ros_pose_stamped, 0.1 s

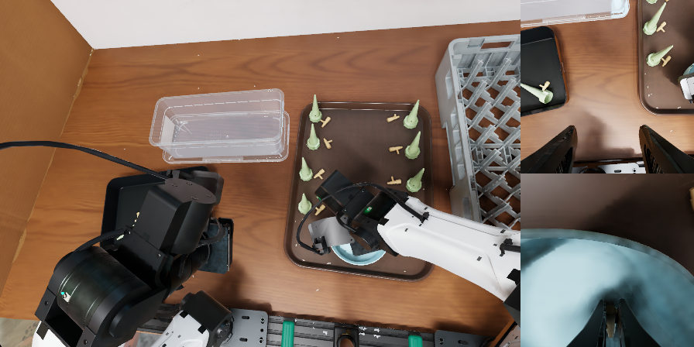R 220 -19 22, 21 8 -97, 92 31 22, 8. L 150 205 249, 50 -3 -87, -6 -100 0, 43. Camera 40 24 754, 37 22 -91, 10 -98 -19
right_pose: {position: {x: 0.2203, y: -0.0195, z: 0.0221}, orientation: {x: 0.578, y: 0.808, z: 0.094, w: 0.062}}
right_gripper: {position: 0.0078}
left_pose: {position: {x: 0.1501, y: 0.2054, z: 0.2493}, orientation: {x: 0.966, y: -0.028, z: 0.257, w: 0.008}}
left_gripper: {position: 0.0433}

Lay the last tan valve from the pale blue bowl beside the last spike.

right_pose: {position: {x: 0.2211, y: -0.0162, z: 0.0311}, orientation: {x: 0.577, y: 0.808, z: 0.101, w: 0.064}}
right_gripper: {position: 0.0030}
left_pose: {position: {x: 0.1501, y: 0.2054, z: 0.2493}, orientation: {x: 0.966, y: -0.029, z: 0.257, w: 0.007}}
left_gripper: {position: 0.0440}
